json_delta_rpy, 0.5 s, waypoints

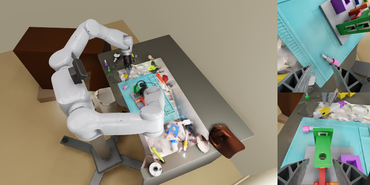R 395 73 94, -4 71 -71, 100 6 0, 37. L 394 270 78, -20 -55 -81, -49 -66 57, 33. Camera 68 -577 1118, 26 51 -82, 89 -45 0

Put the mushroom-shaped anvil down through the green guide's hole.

{"right": {"position": {"x": -5.7, "y": -104.0, "z": 163.6}, "rotation": {"roll": -4.4, "pitch": 14.3, "yaw": -2.5}, "grip": 0.51}, "left": {"position": {"x": -55.1, "y": 102.2, "z": 12.9}, "rotation": {"roll": 32.9, "pitch": 9.3, "yaw": -4.3}, "grip": 0.36}}
